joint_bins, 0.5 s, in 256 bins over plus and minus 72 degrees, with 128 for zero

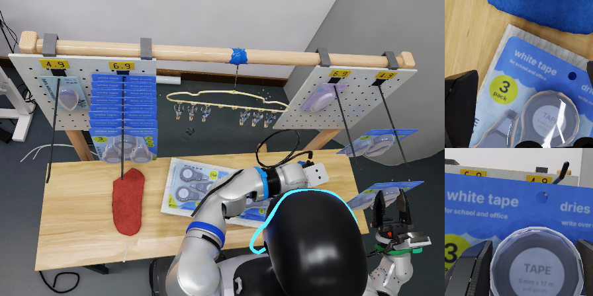R joints 26 -27 -30 -5 61 -38 48, 180 -324 314, 88 11 46, 7 -99 10, 46. L joints -91 -7 -66 33 -73 66 19, 257 -165 146, 30 -40 -87, -93 -34 -17, 63. Camera -5 194 939, 41 -19 -89, -4 -98 19

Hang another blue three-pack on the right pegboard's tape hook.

122 124 128 131 128 129 125 88 121 140 101 128 150 98 62 203
